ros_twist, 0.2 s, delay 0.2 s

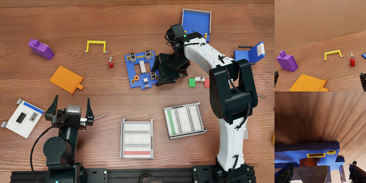R 380 -42 33, -13 50 -86, -99 -15 6, 61. L 242 246 186, 100 -4 -8, -6 -97 -24, 90. Camera 18 46 899, 33 -1 -95, -3 -100 0

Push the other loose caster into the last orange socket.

right_twist: {linear: {x: 0.002, y: 0.005, z: -0.003}, angular: {x: 0.02, y: -0.01, z: 0.00}}
right_gripper: {position: 0.061}
left_twist: {linear: {x: 0.000, y: 0.000, z: 0.000}, angular: {x: 0.00, y: 0.00, z: 0.00}}
left_gripper: {position: 0.090}
